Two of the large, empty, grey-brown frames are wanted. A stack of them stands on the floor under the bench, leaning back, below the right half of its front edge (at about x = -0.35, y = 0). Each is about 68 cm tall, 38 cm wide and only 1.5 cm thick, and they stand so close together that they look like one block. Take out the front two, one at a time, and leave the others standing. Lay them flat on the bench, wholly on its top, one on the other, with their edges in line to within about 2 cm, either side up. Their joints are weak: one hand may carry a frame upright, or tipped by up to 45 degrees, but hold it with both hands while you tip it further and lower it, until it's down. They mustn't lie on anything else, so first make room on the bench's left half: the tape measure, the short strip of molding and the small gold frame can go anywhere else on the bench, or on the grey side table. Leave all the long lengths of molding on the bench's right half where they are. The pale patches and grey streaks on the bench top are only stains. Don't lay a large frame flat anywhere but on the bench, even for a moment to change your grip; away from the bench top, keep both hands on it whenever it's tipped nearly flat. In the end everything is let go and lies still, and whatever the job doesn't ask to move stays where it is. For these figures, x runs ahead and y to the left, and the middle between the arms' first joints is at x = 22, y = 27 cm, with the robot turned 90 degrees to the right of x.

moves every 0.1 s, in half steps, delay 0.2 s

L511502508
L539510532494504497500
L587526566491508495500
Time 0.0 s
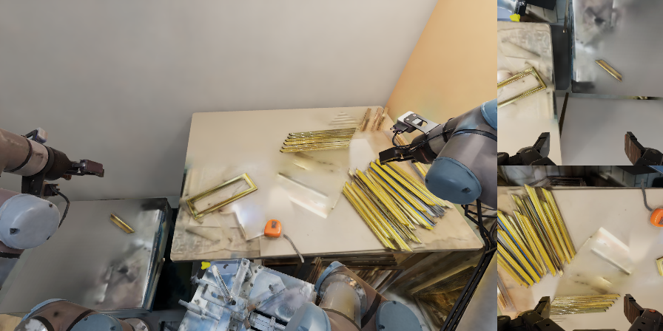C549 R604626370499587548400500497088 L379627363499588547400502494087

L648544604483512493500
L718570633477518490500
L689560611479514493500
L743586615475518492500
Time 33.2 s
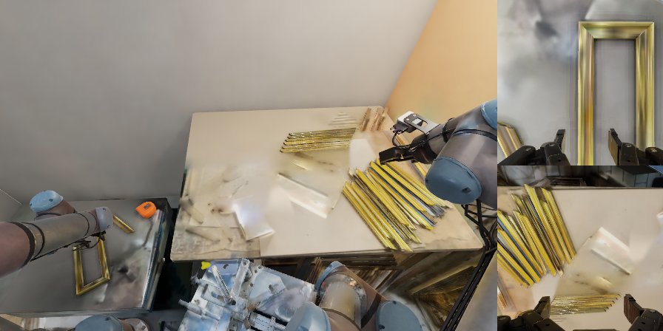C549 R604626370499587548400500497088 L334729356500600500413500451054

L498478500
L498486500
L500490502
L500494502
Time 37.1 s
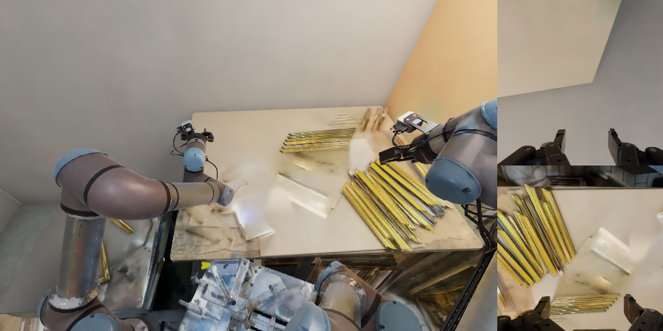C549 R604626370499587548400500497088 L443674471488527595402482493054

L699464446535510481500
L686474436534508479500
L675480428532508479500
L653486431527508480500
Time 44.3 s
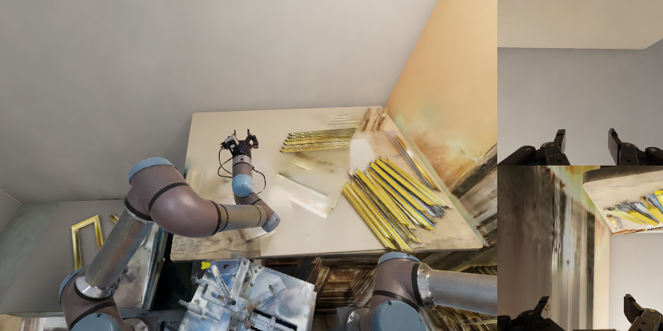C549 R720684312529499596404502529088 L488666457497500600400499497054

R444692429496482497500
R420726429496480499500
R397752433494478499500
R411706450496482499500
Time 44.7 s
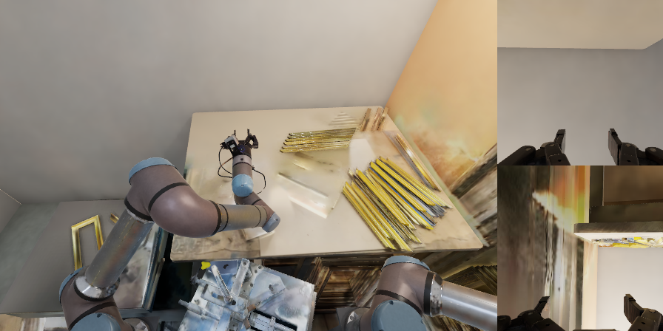C549 R715707303522499598402503522088 L488666457497500600400499497054

R385734456494480501500
R364754466494480501500
R386706476494484501500
R364728487494482501500
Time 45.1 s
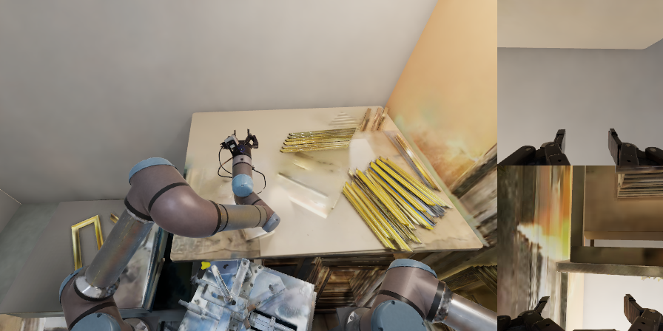C549 R702737296513501599401503513088 L488666457497500600400499497054

R348738502492480501500
R375690507494484501500
R357702518493484503500
R349706533491484503500
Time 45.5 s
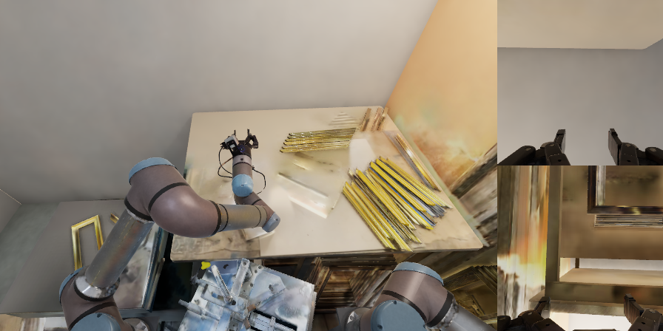C549 R687761294506504600400503506088 L488666457497500600400499497054

R378662529493486503500
R370666540493486503500
R369660548493486503500
R368656554493486503500
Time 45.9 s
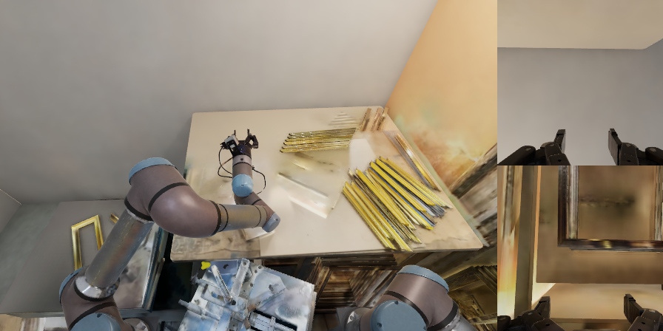C549 R669787298499507600400502498088 L488666457497500600400499497054

R376644555493486503500
R395620552494488501500
R423588541496492501500
R449556526496496501500
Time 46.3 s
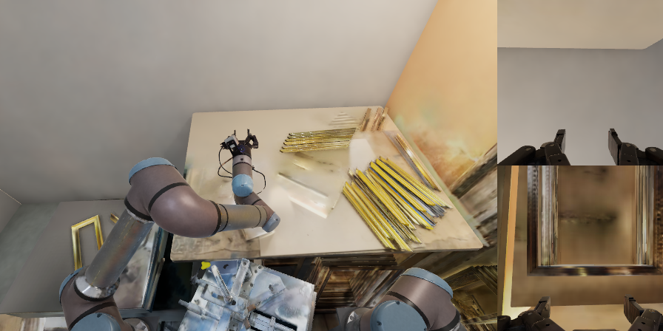C549 R653805304493510599400500493088 L488666457497500600400499497054

R471532516
R487518508
R495508503
R498504502
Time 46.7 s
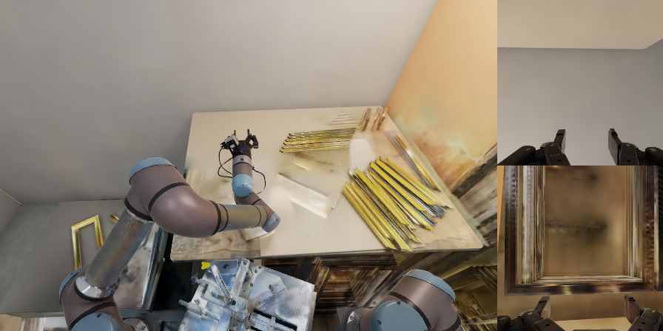C549 R647811307491511599400500491088 L488666457497500600400499497054

R500502500
hold
hold
hold
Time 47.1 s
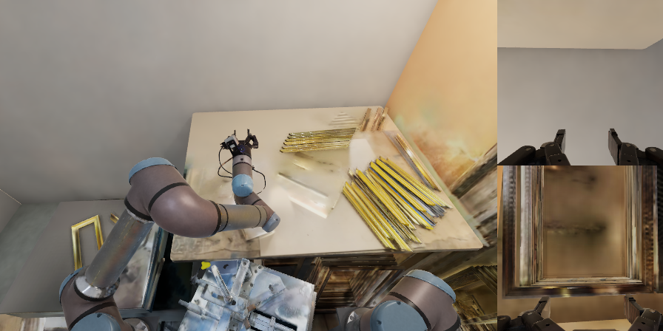C549 R647812307491512599400500491088 L488666457497500600400499497054

R508506501
R523524506
R546550513500502500500
R573576528498504502500
R599600542498506502500
R622614560498508502500
R636618578498508500500
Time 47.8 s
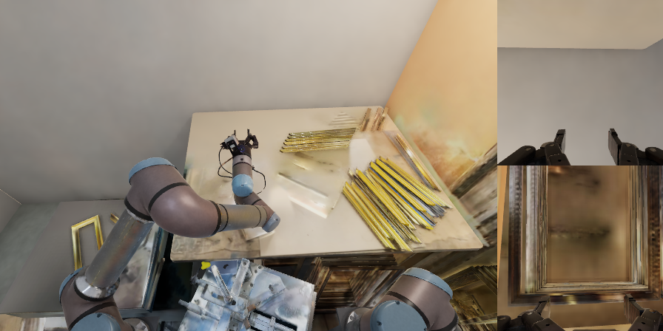C549 R652817309492512599400500492088 L488666457497500600400499497054

R643610595500508500500
R641598611500508498500
R629578619502508498500
R613560619504506499500
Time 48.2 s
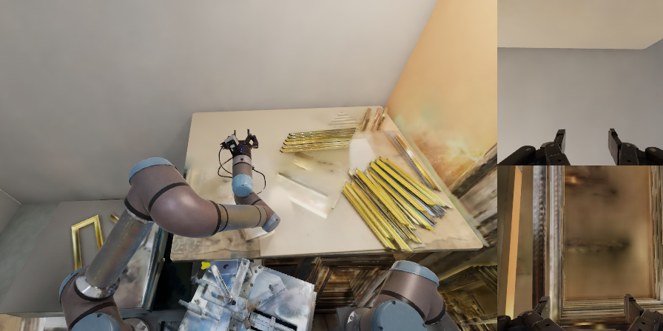C549 R670833318495513599400499495088 L488666457497500600400499497054

R590542609504506499500
R564526585504504501500
R539514559
R521506536
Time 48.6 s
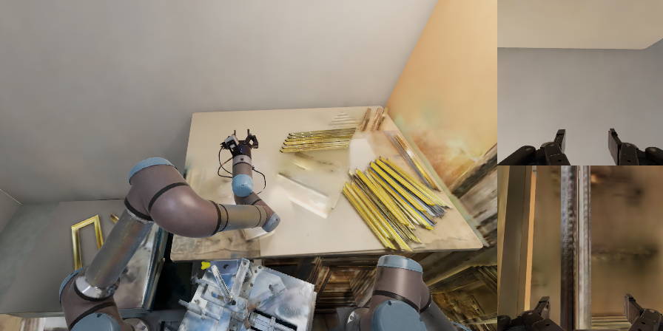C549 R682840330498512599400500498088 L488666457497500600400499497054

R511502518
R505500509
R501500504
hold
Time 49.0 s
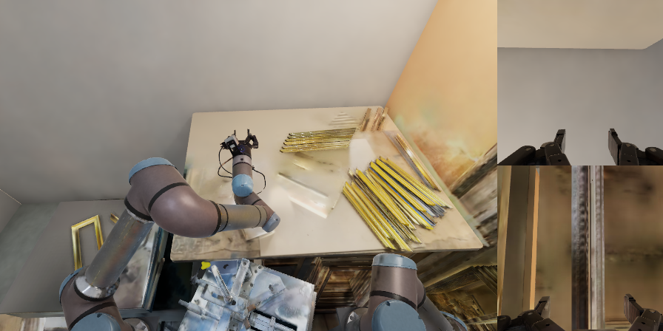C549 R685841335498511599400500498088 L488666457497500600400499497054

hold
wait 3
R501502504500500500465
R503502509500502500465
R505504519500502500465
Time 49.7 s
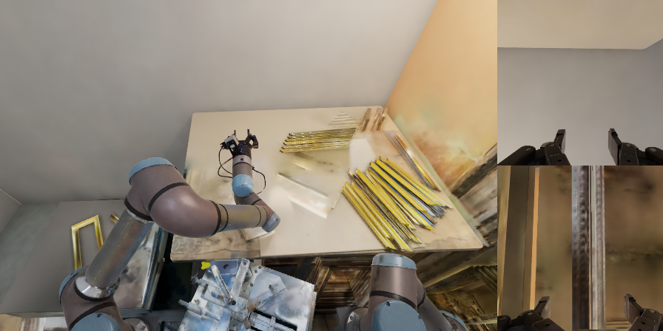C549 R685841336499511599400500499088 L488666457497500600400499497054

R508506526
R507508533500504498476
R508508538500504498490
R506508539
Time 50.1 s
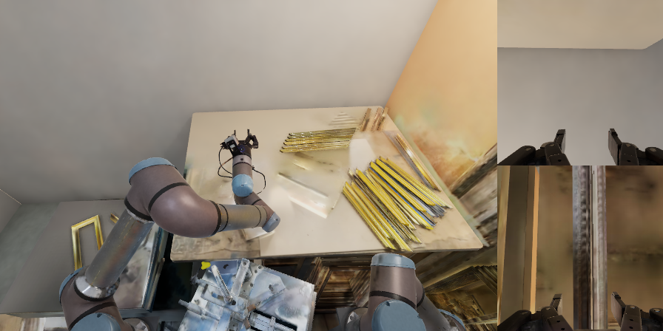C549 R686842338499511599400499499052 L488666457497500600400499497054

R504506539
R503506535
R501504531
R500504524
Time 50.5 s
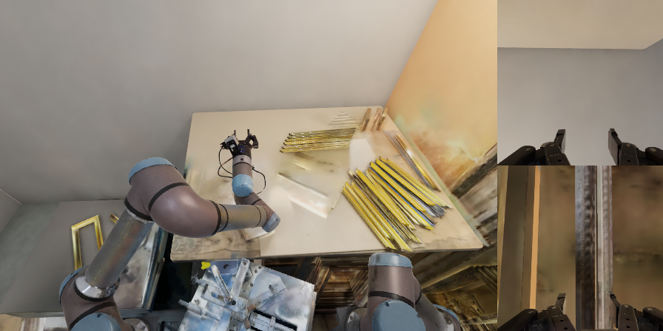C549 R687842343501511599400500501052 L488666457497500600400499497054

R501502518
R500502512500500500460
R501500506500500500460
R501500504500500500460
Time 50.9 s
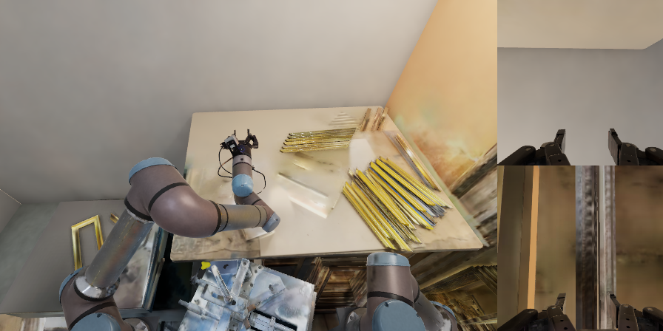C549 R687843346501511599400500501052 L488666457497500600400499497054

hold
R500500500500500500460
R500500500500500500473
R500500500500500500473
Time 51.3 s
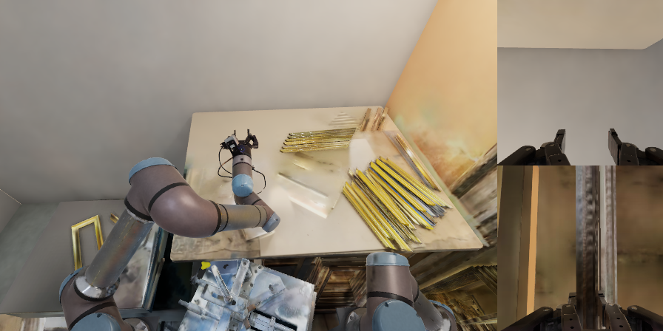C549 R687843346501511599400500501027 L488666457497500600400499497054

R500500500500500500473
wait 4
R501498496
R501494494
R500488488
R501482480
R504476474
R505472470
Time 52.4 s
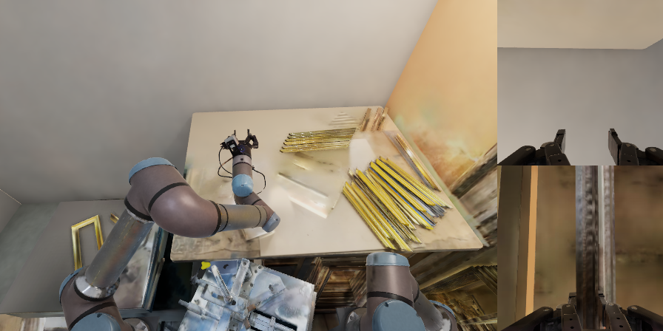C549 R686842346501511599400499501027 L488666457497500600400499497054

R507470469502500500490
R507470469
R507470469
R507470469504500499490
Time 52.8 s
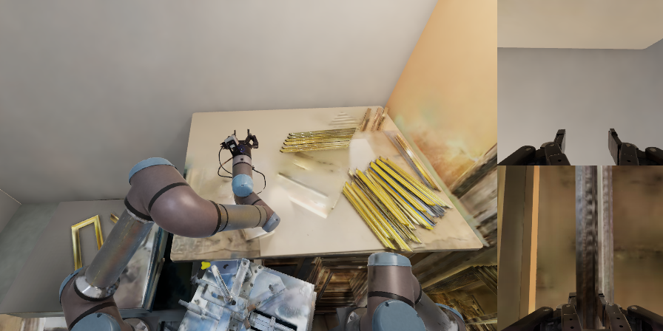C549 R687840343501511599400500501027 L488666457497500600400499497054

R506472473
R506476477
R507484483
R506488489
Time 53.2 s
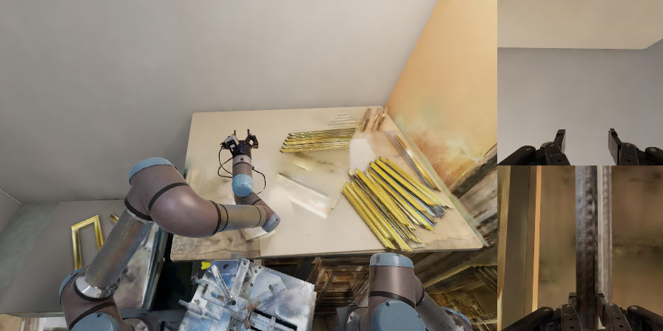C549 R687836340501509600400500501027 L488666457497500600400499497054

R505492493
R503496494
R503496496
R503498496
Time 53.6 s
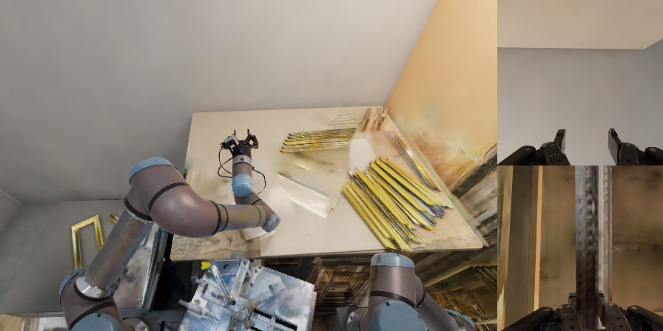C549 R687835338501509600400500501027 L488666457497500600400499497054

R502498498
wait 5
R507496497
R524482492
R552458480
R584428467
R621392454
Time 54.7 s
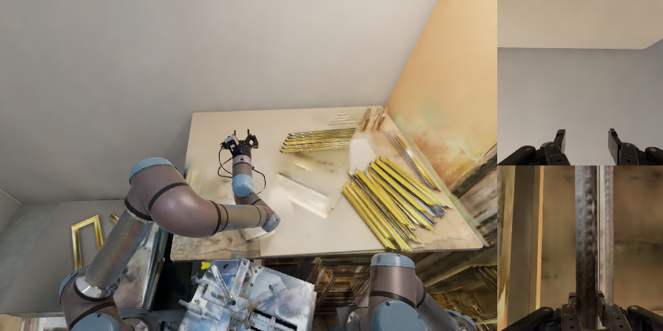C549 R689834337501509600400500501027 L488666457497500600400499497054

R653354443502500500490
R680314435
R646346448
R658316446
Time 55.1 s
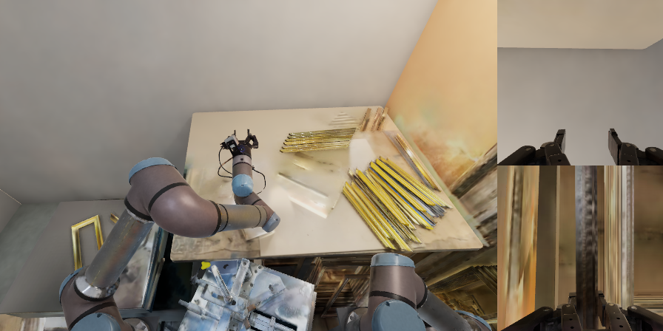C549 R704820331501508600400500501027 L488666457497500600400499497054

R669280443504500501490
R635318454
R651272451
R609326464
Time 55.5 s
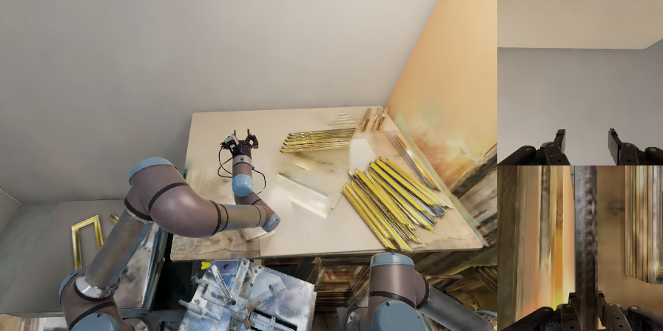C549 R724797324501507600400500501027 L488666457497500600400499497054

R628274461
R595324472
R612262469502500500490
R585314477
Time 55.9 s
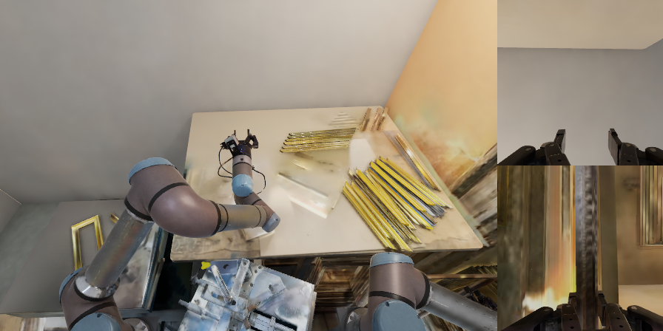C549 R737776320501506600400500501027 L488666457497500600400499497054

R597248475
R572302483
R579236484502500498490
R558294489
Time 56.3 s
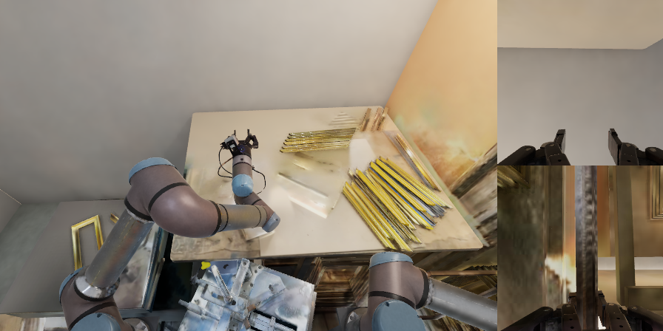C549 R749751316501506600400499501027 L488666457497500600400499497054

R560226491
R543288497
R538222500504500501490
R526284502
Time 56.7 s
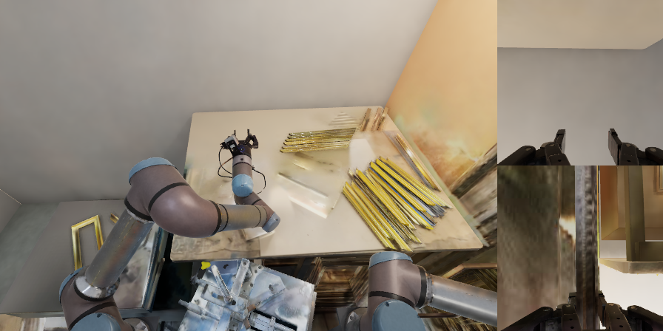C549 R758719314501505600400500501027 L488666457497500600400499497054

R517222509
R509286509
R495228517
R492290515
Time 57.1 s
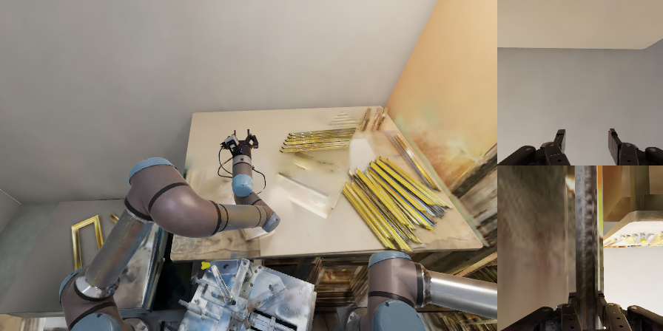C549 R761689314501504600400500501027 L488666457497500600400499497054

R474236524502500498490
R477298521
R457248532
R433212542
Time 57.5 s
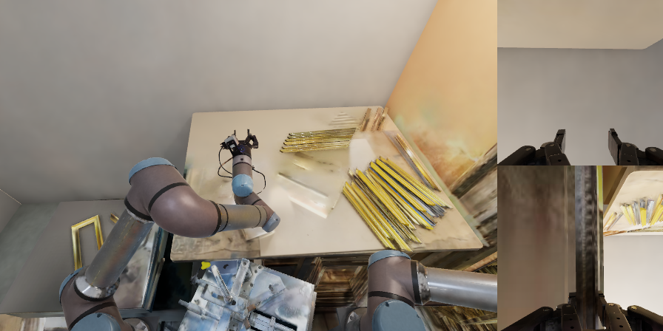C549 R760661316501503600400500501027 L488666457497500600400499497054

R440264535
R418240544502500500490
R434312534
R414292543
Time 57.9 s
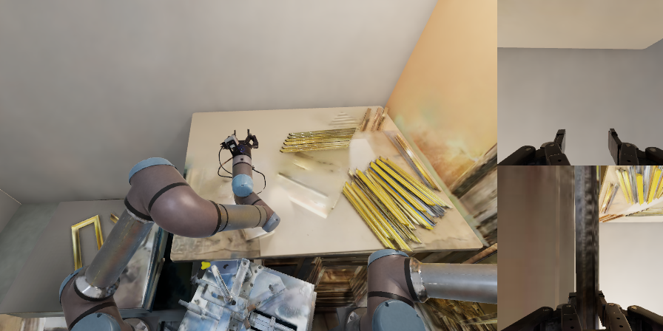C549 R754634320501502600400500501027 L488666457497500600400499497054

R395278550
R410322543
R395312548502500500490
R387318551
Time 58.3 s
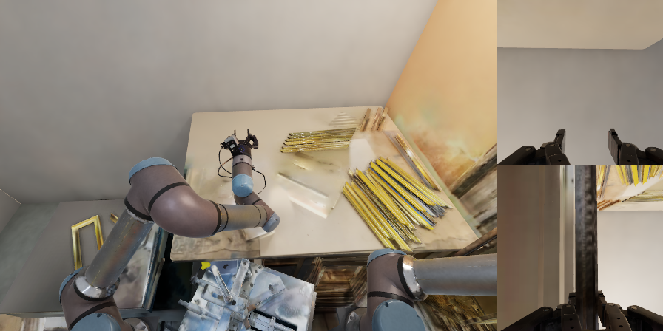C549 R743605325501502600400500501027 L488666457497500600400499497054

R376320553
R374332553
R383356548502500500490
R400386541
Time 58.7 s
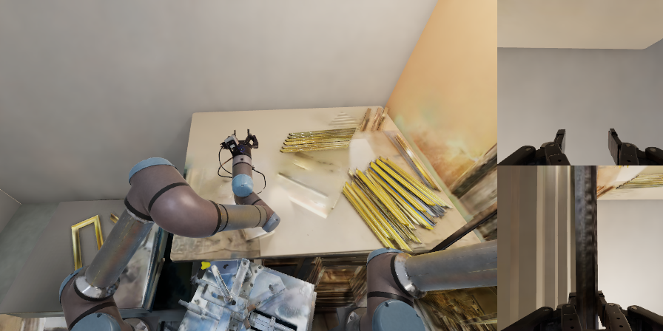C549 R732586330501501600400500501027 L488666457497500600400499497054

R426418531
R453450519
R474472512
R487486506
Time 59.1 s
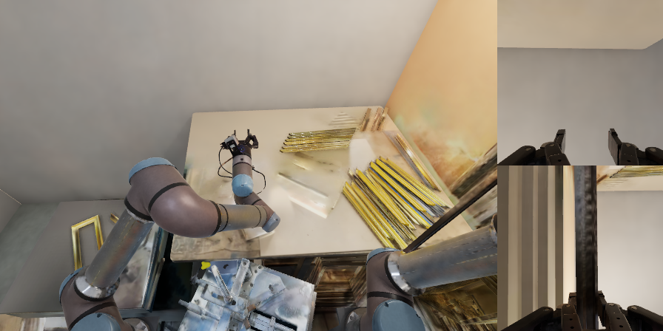C549 R719571335501501600400500501027 L488666457497500600400499497054

R495494503
R498498502
hold
hold
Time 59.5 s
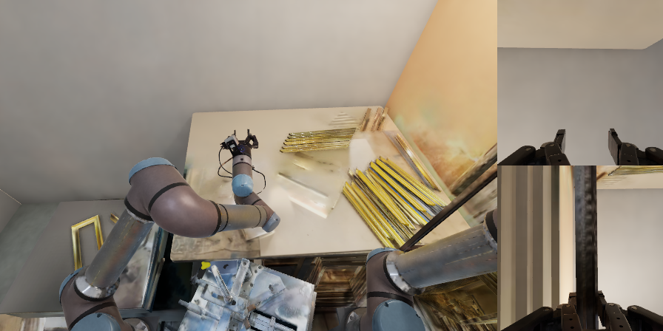C549 R717568336501500600400500501027 L488666457497500600400499497054

hold
R501500508
R502500527
R503502559
R501502597
R498504641502500500490
R490506683
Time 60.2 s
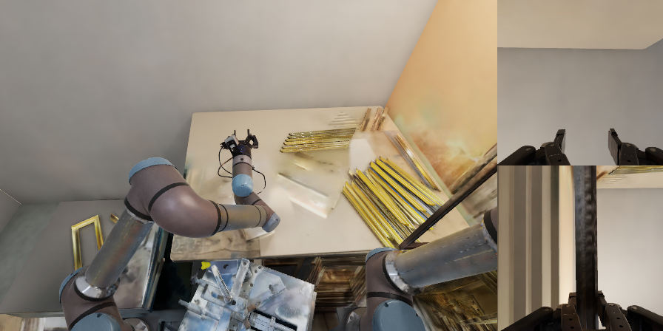C549 R717568341501500600400500501027 L488666457497500600400499497054

R478508721
R458510755
R460508704
R441510724502498500490
